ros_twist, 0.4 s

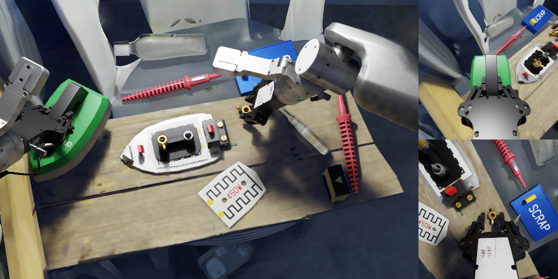R 516 -101 91, 21 37 -90, 87 -49 0, 30. L 535 233 196, 54 -46 -71, -65 -76 0, 22. Camera 124 68 1119, 32 -7 -95, -22 -97 0

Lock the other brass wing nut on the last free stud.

right_twist: {linear: {x: 0.006, y: 0.010, z: -0.025}, angular: {x: 0.00, y: 0.00, z: 0.00}}
right_gripper: {position: 0.030}
left_twist: {linear: {x: 0.000, y: 0.000, z: 0.000}, angular: {x: 0.00, y: 0.00, z: 0.00}}
left_gripper: {position: 0.000}
